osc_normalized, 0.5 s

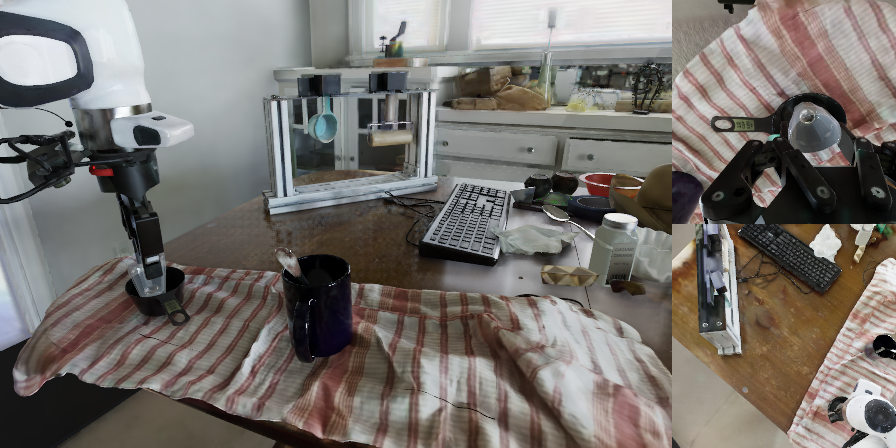R 351 51 79, 0 0 -100, -3 100 0, 51. Camera 290 -533 337, 51 78 -37, 83 -56 -3

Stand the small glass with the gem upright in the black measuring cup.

[0.000, 0.001, -0.012, 0.000, 0.000, 0.000, 0.58]
